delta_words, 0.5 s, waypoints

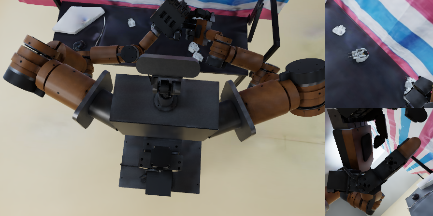R 108 1082 802, -91 -37 20, 36 -93 -7, 5, tips -96 -83 139, -80 -90 136, -52 -99 131, -37 -90 43, -19 -109 36. L 102 1029 784, 21 76 61, 13 -64 76, 34, tips -96 78 145, -92 110 148, -68 127 147, -36 90 44, -19 109 34. Camera 1281, 1 96 27, 100 -1 0

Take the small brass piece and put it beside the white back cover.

R left 4 up 3 tipleft 2 close 1t500500500i500500500m500499500r500500500l500500500 L right 3 up 3 near 2 tipaway 1 cw 1 close 1t500499501i500500500m500500500r500500500l500500500
